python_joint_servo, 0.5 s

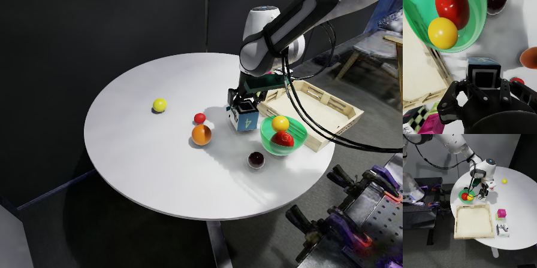R joints -5 38 2 -107 0 143 20, 631 -28 68, -2 3 -100, 37 93 2, 72. Camera 215 512 603, 55 -45 -70, -62 -78 1
arm.servo_j([-0.086, 0.655, 0.037, -1.866, 0.007, 2.497, 0.345])
arm.gripper.move(0.072)

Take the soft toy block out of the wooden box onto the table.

arm.servo_j([-0.071, 0.685, 0.022, -1.855, -0.010, 2.536, 0.369])
arm.gripper.move(0.031)
